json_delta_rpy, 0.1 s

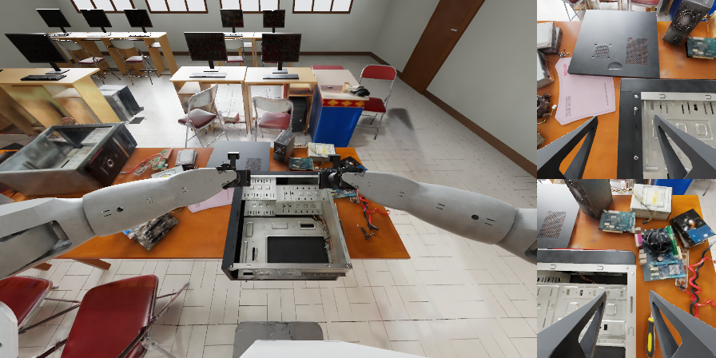R 651 -195 199, 61 3 -80, 2 -100 -2, 63. L 653 202 206, 62 2 -79, 2 -100 -1, 83. Base. Head 0 50. Camera 158 62 784, 65 0 -76, 1 -100 0

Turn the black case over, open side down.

{"right": {"position": {"x": 3.9, "y": -0.5, "z": 1.9}, "rotation": {"roll": 0.0, "pitch": -0.3, "yaw": -0.2}, "grip": 0.71}, "left": {"position": {"x": 0.3, "y": -0.3, "z": -3.0}, "rotation": {"roll": 0.0, "pitch": 0.4, "yaw": 0.0}}}
